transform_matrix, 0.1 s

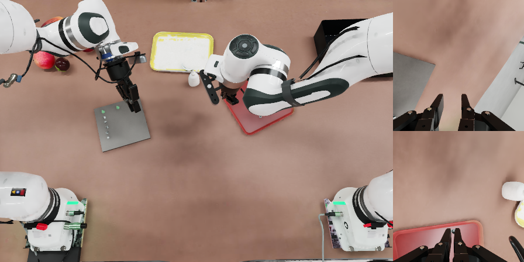R 387 -76 135, 14 6 -99, 90 40 16, 8. L 326 246 159, -68 -28 -67, -42 -60 68, 29. Camera -93 15 1045, 35 1 -94, 0 -100 -1
right matrix: -0.405 0.903 0.144 0.387 0.914 0.400 0.064 -0.076 0.000 0.157 -0.988 0.135; gripper: 0.008
left matrix: 0.599 -0.419 -0.682 0.326 -0.745 -0.603 -0.284 0.246 -0.292 0.679 -0.673 0.159; gripper: 0.029

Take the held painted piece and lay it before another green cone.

right matrix: -0.227 0.974 0.024 0.392 0.894 0.198 0.402 -0.011 0.387 0.113 -0.915 0.175; gripper: 0.000
left matrix: 0.644 -0.188 -0.742 0.370 -0.752 -0.333 -0.569 0.173 -0.140 0.924 -0.356 0.176
